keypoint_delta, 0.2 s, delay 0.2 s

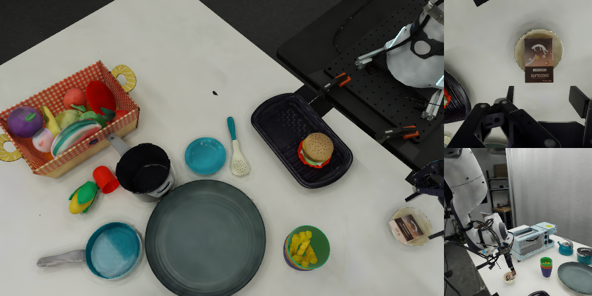R 378 638 178, -19 98 -7, 33 0 -94, 72. Camera 756, 0 89 45, 100 -1 0

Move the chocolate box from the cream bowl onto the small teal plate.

R499502497500500506503500497
